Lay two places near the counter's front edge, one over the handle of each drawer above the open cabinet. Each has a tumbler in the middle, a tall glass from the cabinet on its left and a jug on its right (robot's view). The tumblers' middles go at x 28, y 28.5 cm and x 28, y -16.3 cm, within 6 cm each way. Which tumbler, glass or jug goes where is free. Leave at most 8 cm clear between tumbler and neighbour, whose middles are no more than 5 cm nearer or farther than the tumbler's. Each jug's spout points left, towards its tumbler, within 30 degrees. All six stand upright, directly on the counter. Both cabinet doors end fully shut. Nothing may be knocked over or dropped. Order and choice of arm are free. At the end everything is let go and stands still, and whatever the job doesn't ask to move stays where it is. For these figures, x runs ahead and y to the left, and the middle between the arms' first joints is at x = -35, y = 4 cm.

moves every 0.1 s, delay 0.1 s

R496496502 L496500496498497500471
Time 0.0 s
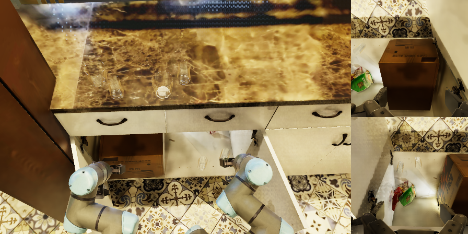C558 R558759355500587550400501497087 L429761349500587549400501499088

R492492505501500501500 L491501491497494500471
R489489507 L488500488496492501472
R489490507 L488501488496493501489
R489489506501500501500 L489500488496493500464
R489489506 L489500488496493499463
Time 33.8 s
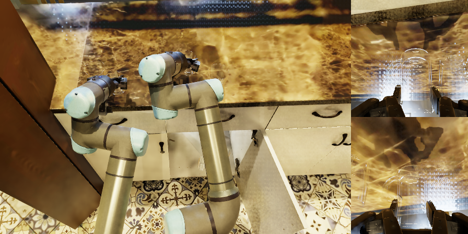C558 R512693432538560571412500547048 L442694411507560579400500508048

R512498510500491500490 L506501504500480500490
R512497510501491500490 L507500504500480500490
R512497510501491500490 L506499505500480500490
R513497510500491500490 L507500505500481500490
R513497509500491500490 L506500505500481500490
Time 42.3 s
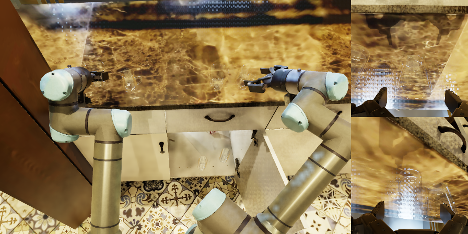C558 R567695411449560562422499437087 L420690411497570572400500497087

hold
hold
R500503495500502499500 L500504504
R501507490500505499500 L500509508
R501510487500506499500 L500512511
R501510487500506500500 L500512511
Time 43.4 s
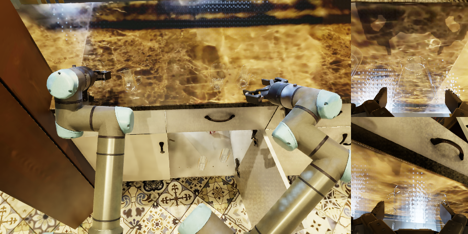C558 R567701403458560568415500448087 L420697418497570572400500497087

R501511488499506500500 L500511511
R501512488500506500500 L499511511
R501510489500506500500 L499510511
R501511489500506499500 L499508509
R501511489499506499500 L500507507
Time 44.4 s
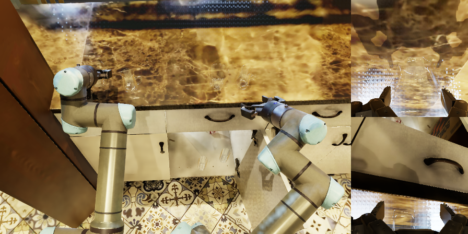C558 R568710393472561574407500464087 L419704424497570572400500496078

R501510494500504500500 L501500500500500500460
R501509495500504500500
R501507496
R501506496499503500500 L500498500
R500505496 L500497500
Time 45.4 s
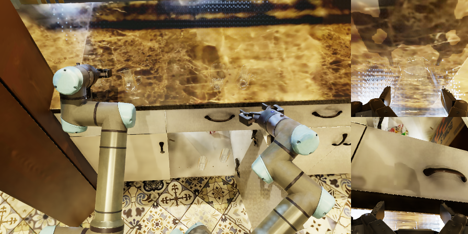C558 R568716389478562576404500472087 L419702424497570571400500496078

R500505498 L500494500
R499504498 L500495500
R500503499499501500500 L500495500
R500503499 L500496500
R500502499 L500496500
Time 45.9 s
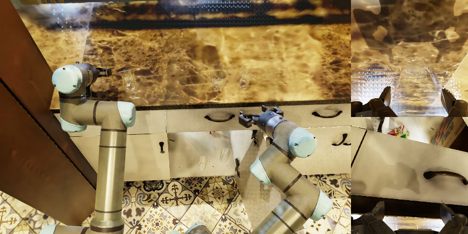C558 R569718389479562576404500474087 L419701424497570571400500496078

R500502499500501500500 L500496501
R499503499 L500496501
R500503499 L500496500
R499503499500501500500 L500496500
R500503499 L500496500
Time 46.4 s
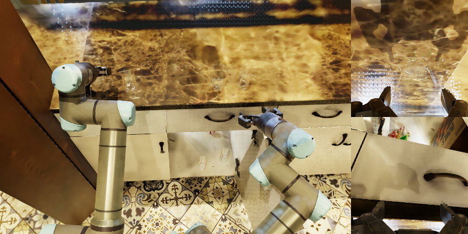C558 R569719388480562576403500475087 L419700424497570571400500496078

R500503498 L500496500
R500502499 L500496500
R500503499500501500500 L500495500
R500502499 L500496500
L500497500
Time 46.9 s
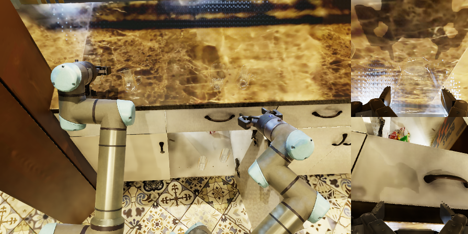C558 R569720388482562576403500476087 L419699424497570571400500496078

hold
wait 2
R500506499500502500500 L504499496501503500490
R500512497500504500500 L508499491501505500490
R500516495500505500500 L510500487500507500490
R500516495500505500500 L509498486500506500490
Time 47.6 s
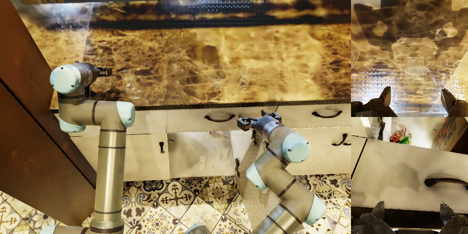C558 R569723387484562577402500480087 L421699423500569572400500500078

R500516495499505500500 L509500486500507500490
R500515496499505500500 L509500486500506500490
R500515497499504500500 L509499487500506500490
R500515498500504500500 L509499487500506500490
R500513498 L507501490501505500490
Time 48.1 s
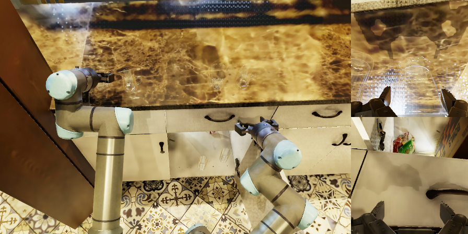C558 R569730385490563577401500487087 L425698417507570571400500510078

R499510498500502500500 L504503494501503500490
R500511499500502500500 L500506498
R500514499500504500500 L500510499
R500516500500504500500 L499510499
R499516500500504500500 L499507499
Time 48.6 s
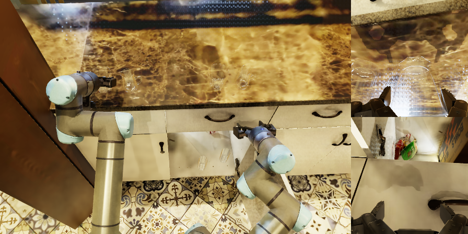C558 R569736384494563577400500492087 L427702415509569571401500513078

R500516501 L499505499
R500516501499503500500 L499503499
R500516502
R499516502499503500500 L499499499500500500514
R500517502500503500500 L499499499500500500509
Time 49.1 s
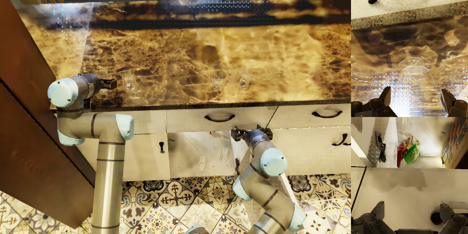C558 R569743385497564577400500496087 L427704415509569571401500513078

R500517502500504500500 L500499499500500500510
R500517502 L500499500500500500507
R500516502500503500500 L499495496
R500516502 L499492492
R500517503499503500500 L499489488
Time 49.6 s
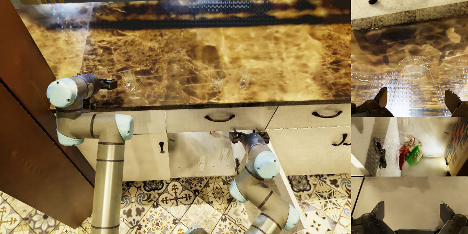C558 R569750385501563577400500501087 L427702414509569571401500513087

R500517503499503500500 L499488488
R500517503499503500500 L498488488
R500516502500503500500 L498490489
R500517503 L499490488
R500517503500503500500 L500491487
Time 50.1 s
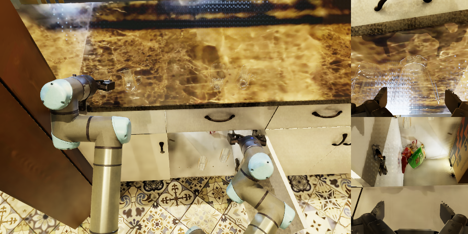C558 R569758386505564577400500506087 L426698409509569571401500513087

R500517503 L502497487
R499516502499503501500 L504504487500501500500
R500517503 L506510488
R500517503500503500500 L507511489500502500500
R500517503500503500500 L508511489
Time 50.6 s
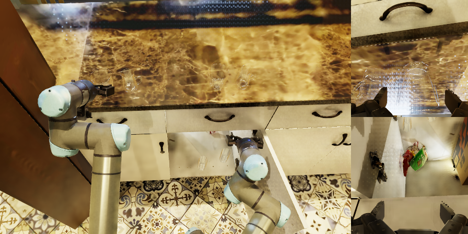C558 R569765387507565576400500509087 L427698403510569571401500514087

R499517503500503500500 L507511489500502500500
R500517503499502500500 L507511489
R500518503499502500500 L506511490500502500500
R500517503499503500500 L507511490
R499516503 L506511490499502500500
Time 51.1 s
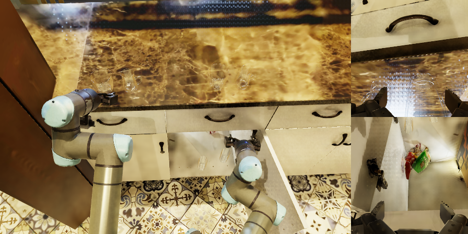C558 R569772389511565575401500514087 L430702398512569571401500517087

R499516503500502500500 L507511490
R500516503500502500500 L507512490
R500517504500503500500 L508512489500502500500
R500517504 L507512489
R499517504500503501500 L507512490
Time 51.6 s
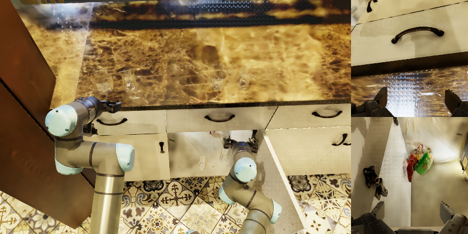C558 R569779390514565575402501517087 L433707393513570571402500519087

R500517503 L507512490500501500500
R500517503499503500500 L506512490
R500516503 L506511490500502500500
R499516503499502500500 L507512491
R499516503500502501500 L507512491500502500500
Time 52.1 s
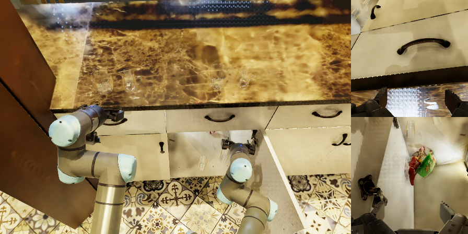C558 R569787391516565574402501521087 L435712388515569570402500521087

R500517504500503501500 L507513491
R500517504 L506512490500502500500
R500517504500502500500 L507513491
R499517503500502500500 L507513490500502500500
R499517504499503500500 L508513491
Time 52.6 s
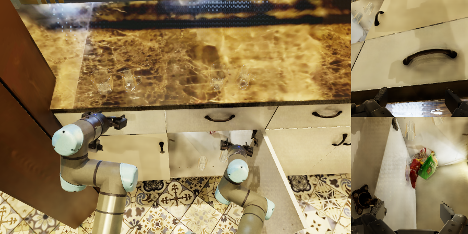C558 R569794393518565573403500524087 L438717383517569570403500523087

R499516503 L506512491499502500500
R500516504499502500500 L507512492
R500516503500502500500 L506513492500502500500
R500517504500503500500 L507514491
R499517504 L506514491500502500500
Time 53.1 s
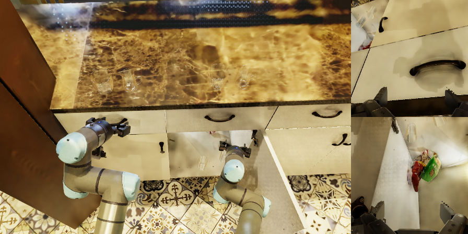C558 R569801395521566572404500528087 L441722379519569570403500526087

R499517504500502500500 L507513491
R499517504500502500500 L507514492499502500500
R500517504499503500500 L508514492
R500517504 L506513492500502501500
R499516503499502500500 L506513492
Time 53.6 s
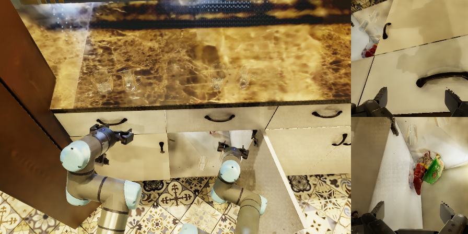C558 R569808396524566571405500532087 L444728375520570569404500528087

R499516504500502500500 L506513493500502500500
R499517504 L507515493
R500517504500502501500 L507514493500502500500
R500517503500502501500 L507515493
R499517504500503500500 L507514493500502500500
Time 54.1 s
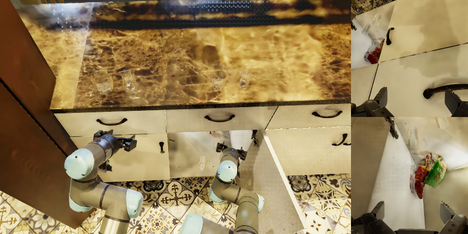C558 R569815398526566570406500534087 L447734372522569568405500531087

R499517504 L507515493
R499516504499502500500 L507514493500502500500
R500516503499502501500 L507514494
R500516504500503501500 L506515495500502501500
R500516504 L506515495499502500500
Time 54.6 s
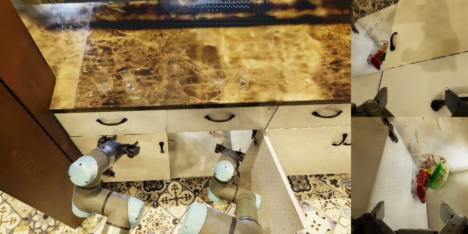C558 R569823400528567569407500538087 L450740368524569568406500533087

R499516504500502500500 L506516495
R499517504499502500500 L507515495500502500500
R499517504 L507516495500502500500
R500516505500502500500 L506515495
R500515504500502500500 L507515495499502500500
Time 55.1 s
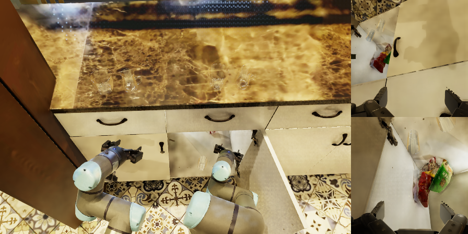C558 R569830401530567568409500541087 L452746366526570567407500536087

R500516504500503500500 L507515496
R500516504 L506516497500502500500
R499516505500502500500 L506516497500502500500
R499516504500502500500 L506516497
R499516504500503500500 L507516497500502500500
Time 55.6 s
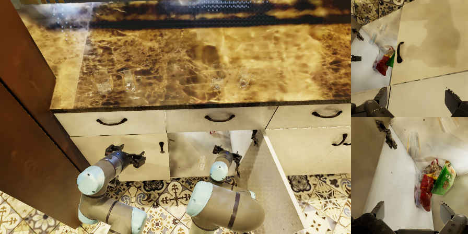C558 R569837403533567566410500544087 L455753364527570566408500538087

R500517504 L506517497500502500500
R500516505499502500500 L506517497
R500515504499502500500 L506515497500502501500
R499515504 L506515498500502500500
R499516504500502500500 L506516500
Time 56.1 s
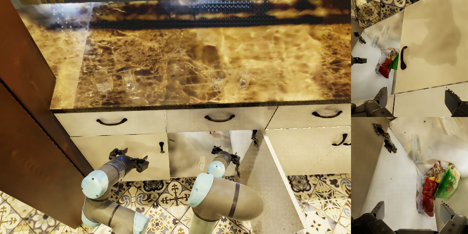C558 R569844405535568565412500547087 L457759363529570566409500541087

R500517505500502500500 L506517500499502500500
R500516505500503501500 L506518500499502501500
R500516505 L505518500500503501500
R499516504500502500500 L506518500
R499517504500502500500 L506517500500502500500
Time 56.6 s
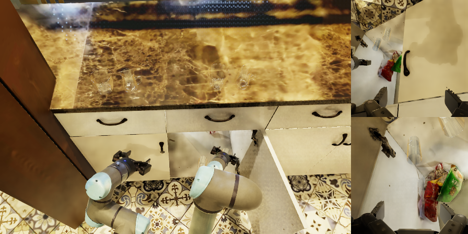C558 R569851407537568563413500550087 L460766363531570565410500544087

R499516504500503500500 L506516500
R500516504 L506516501499502500500
R500516504500502500500 L506517501
R500516504500502500500 L506518502500502500500
R499516505 L505518501
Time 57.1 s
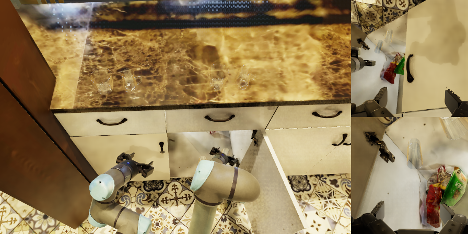C558 R569858408539568562415500553087 L462773363533570563411500546087

R499516504500502500500 L506517502500502500500
R499517504499502500500 L506517501
R500517504499503500500 L506517502499502500500
R500516504 L505517501
R499516504500502500500 L505517502500502501500
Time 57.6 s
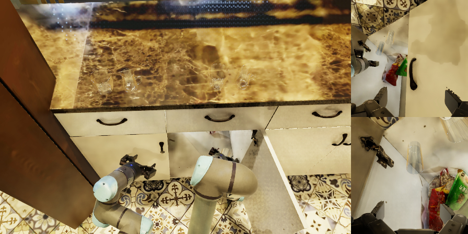C558 R569866410541569560417500556087 L465780364535570563412500548087

R499516504500502500500 L505517501
R499517505500503500500 L506517502500502501500
R500517504 L506517502
R499516504500502501500 L506517502499502500500
R499516504500502501500 L506518502
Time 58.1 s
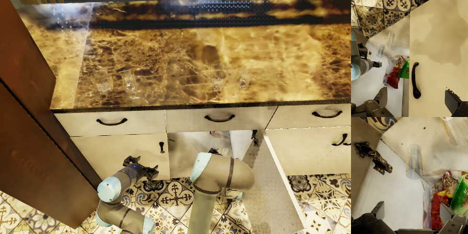C558 R569873412543569559419500559087 L467787364535570562413499550087

R499516504 L506517502
R500517504500502500500 L506517502500501500500
R500516504500502500500 L506516502
R499516504500503500500 L506517502500502500500
R499517504 L506517502
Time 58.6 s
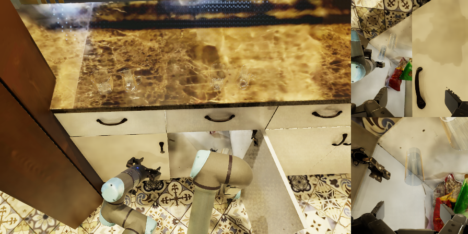C558 R569880414544569557421500561087 L470794366537570561414500552087

R499517504500502500500 L506517502
R500517504500502500500 L506517502499501500500
R499516504500503500500 L506517502
R499517504 L506517502499502500500
R499516504499502500500 L506516502
